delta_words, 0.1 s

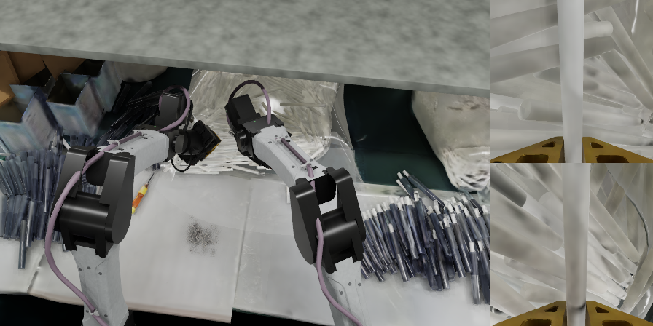R 91 785 601, 44 74 51, 51 -67 54, 8. L -82 793 615, 47 72 50, 65 -67 35, 7. Camera 859, 0 82 58, 100 0 0

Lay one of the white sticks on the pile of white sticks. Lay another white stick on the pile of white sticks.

R down 2 near 1 tipnear 1 close 8 L close 7
